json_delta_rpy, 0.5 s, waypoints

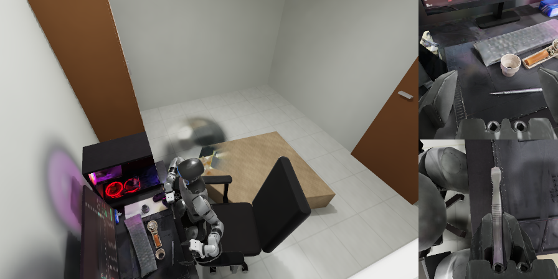R 141 -50 53, 9 69 -72, 99 -13 0, 11. L 173 282 182, 90 -35 -28, -35 -94 5, 84. Camera 188 689 1372, -29 -67 -69, -92 40 0

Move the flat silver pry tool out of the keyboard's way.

{"right": {"position": {"x": 104.6, "y": -72.4, "z": 15.9}, "rotation": {"roll": -0.5, "pitch": 0.3, "yaw": -34.2}, "grip": 0.00}, "left": {"position": {"x": 0.0, "y": 0.0, "z": 0.1}}}
